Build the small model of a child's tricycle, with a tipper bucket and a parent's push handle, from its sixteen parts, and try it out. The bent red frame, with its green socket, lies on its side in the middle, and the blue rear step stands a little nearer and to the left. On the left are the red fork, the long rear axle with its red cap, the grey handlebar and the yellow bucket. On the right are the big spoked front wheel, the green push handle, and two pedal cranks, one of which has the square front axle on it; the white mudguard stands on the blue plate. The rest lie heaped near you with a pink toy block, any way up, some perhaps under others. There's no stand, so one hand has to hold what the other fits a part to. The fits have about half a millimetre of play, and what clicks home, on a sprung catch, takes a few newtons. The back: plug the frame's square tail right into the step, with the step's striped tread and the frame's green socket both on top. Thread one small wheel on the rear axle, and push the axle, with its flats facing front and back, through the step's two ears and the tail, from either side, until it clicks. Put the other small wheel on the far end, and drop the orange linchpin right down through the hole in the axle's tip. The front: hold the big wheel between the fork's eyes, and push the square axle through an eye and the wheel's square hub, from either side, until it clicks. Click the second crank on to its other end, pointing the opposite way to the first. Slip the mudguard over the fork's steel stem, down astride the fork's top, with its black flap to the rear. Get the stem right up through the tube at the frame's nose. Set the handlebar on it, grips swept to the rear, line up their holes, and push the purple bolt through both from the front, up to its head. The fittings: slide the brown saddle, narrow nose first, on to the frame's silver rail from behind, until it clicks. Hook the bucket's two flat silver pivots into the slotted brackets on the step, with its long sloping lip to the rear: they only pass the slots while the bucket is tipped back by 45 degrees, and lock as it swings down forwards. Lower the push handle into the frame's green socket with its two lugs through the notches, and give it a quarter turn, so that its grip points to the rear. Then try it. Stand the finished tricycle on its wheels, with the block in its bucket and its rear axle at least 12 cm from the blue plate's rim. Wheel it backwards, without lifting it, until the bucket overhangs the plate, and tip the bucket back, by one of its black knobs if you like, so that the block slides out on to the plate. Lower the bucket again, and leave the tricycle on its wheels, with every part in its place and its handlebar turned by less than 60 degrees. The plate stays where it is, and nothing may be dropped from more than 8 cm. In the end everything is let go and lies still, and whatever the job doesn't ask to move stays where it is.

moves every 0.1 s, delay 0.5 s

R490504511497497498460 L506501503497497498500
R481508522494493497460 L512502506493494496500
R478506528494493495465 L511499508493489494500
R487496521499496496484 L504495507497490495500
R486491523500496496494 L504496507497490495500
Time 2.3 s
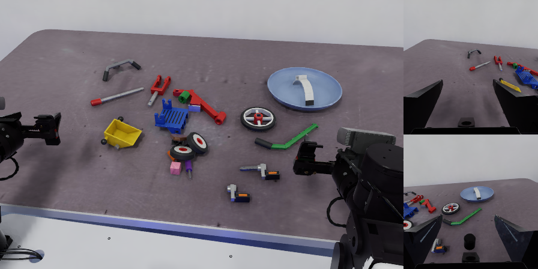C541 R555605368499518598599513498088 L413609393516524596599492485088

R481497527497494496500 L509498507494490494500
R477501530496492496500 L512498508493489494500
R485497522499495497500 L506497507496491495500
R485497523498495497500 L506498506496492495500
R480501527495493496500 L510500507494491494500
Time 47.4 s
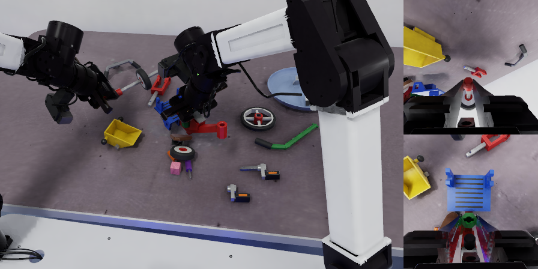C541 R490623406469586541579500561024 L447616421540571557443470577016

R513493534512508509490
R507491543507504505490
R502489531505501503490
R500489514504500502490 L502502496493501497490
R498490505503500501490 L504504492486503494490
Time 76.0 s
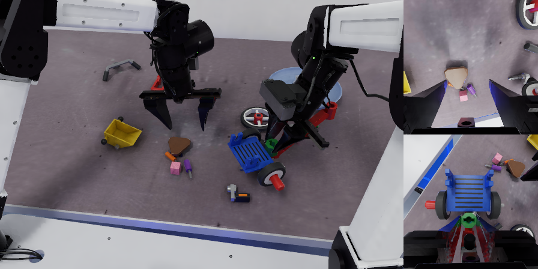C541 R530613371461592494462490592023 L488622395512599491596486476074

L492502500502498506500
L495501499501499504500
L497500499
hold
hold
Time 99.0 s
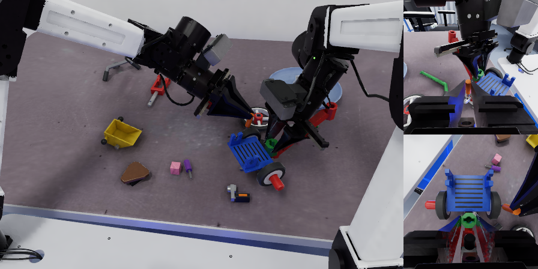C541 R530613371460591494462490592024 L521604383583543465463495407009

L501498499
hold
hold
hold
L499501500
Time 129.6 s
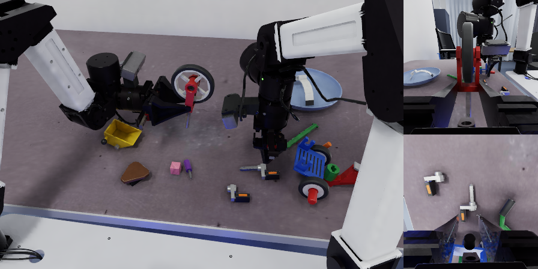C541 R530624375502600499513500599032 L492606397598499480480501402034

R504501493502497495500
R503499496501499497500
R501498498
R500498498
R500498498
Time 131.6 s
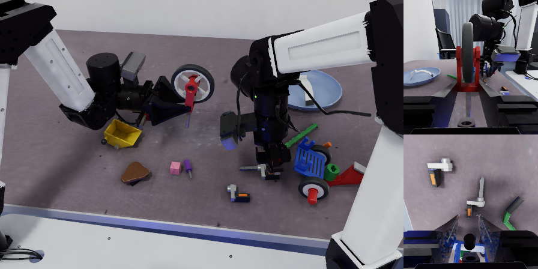C541 R533628371513599504505496600032 L492606397598499480480501402034

R502509501
R502509502
R502508502
R502505501
R501503501
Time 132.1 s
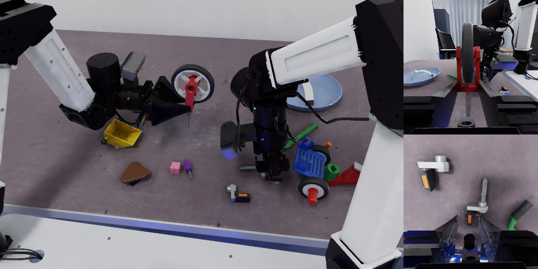C541 R533633371514599504505495600032 L492606397598499480480502402034

R501502501
hold
hold
hold
R501501500500500500467
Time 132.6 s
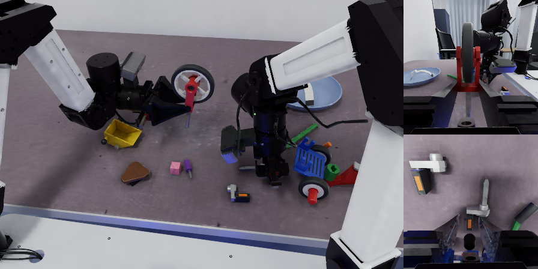C541 R533635371514599504506495600032 L492606397598499480480502402034

R501501499500500500467
R500500500500500500482
R500500500500500500492
R500500500500500500492
R500500500500500500492
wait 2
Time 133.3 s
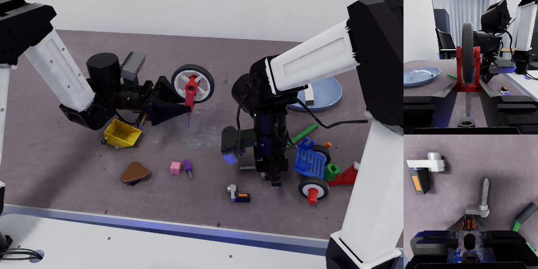C541 R534635371514599505506494600009 L492606397598499480480502402034

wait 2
R500485500 L511504498
R501470501500499501492 L523509496
R500472501 L521510496
R501473502501495502492 L517509497
R502469505501491503492 L516508500
R501462509503488504492 L519509498
R500476505501491503492 L513507498
R499477505501490503492 L505503500
R499471509502488504492 L500502502
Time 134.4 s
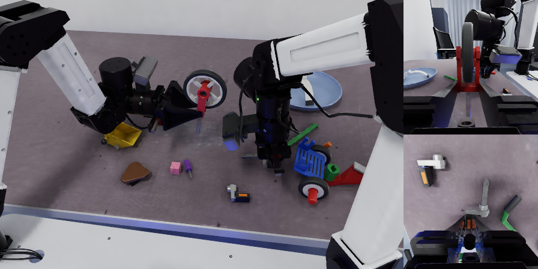C541 R534624373512599507503493600009 L500609396598499480480501402034

R499468511504487505492 L500502502
R498468512504485506492 L500502502
R496468514504482506492 L500502501
R496477511503487505492
R495480511503486505492
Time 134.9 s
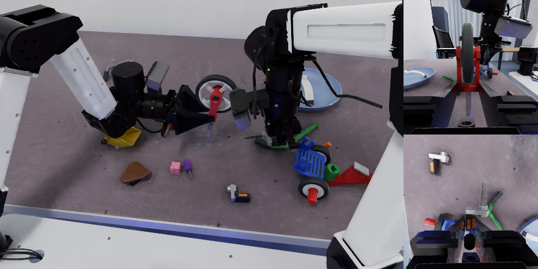C541 R535611377507599513489488599009 L504611395598499479479501402034

R494476514503483506492
R491473519506480507492
R490477518506479507492
R489482518505478507492
R489484519505478507492
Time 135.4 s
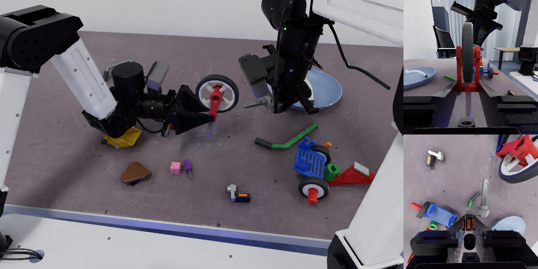C541 R535599384496598519469481593009 L505611395598499480480501402034

R487488519506479507492
R486491519506479507492
R484495521506479508492
R484498522506479508492
R483502522507479508492
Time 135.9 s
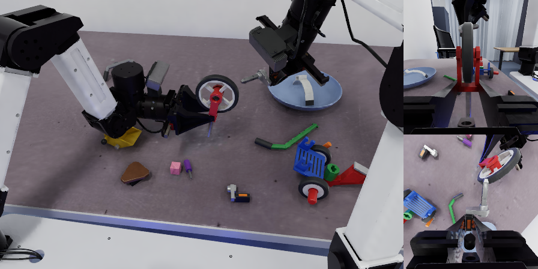C541 R531589394480595525444468577009 L505611395598499480480501402034

R482504522507479508492
R480509522507479508492
R479512522507479508492
R481516520506482506492
R484515515505486505492
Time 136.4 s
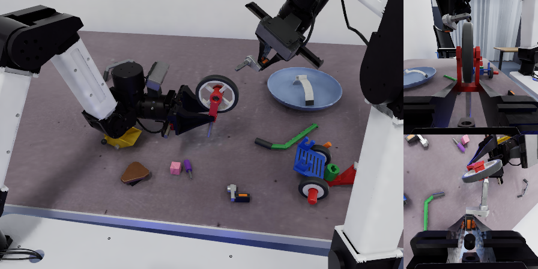C541 R526588405462590523428456553009 L504611395598499480480501402034

R487513511504490505492
R488509509503492504492
R490508508503493504492
R493504504502496503492
R493503500501497502492
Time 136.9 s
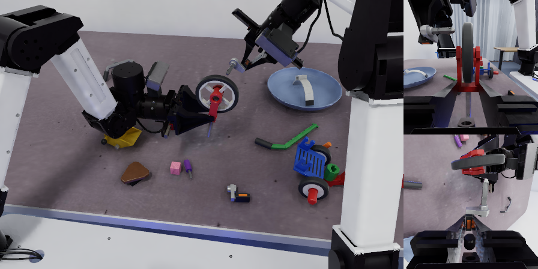C541 R518596415448584517421445527009 L504611395598499480480501402034

R493504497500497502492
R492505496500496502492
R492505497501496503492
R492505497501496503492
R493504497501497502492
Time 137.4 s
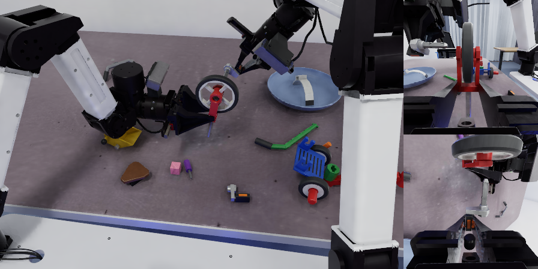C541 R516600418444581516421442518009 L504611395598499480480501402034

R494501498
R496499499
R497498499
R497498498
R497498498
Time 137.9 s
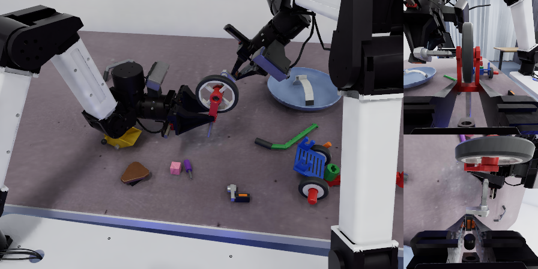C541 R514603417442580515421440514009 L504611395598499480480501402034

R498498499
R498499499
hold
hold
hold
R499501496499501501492
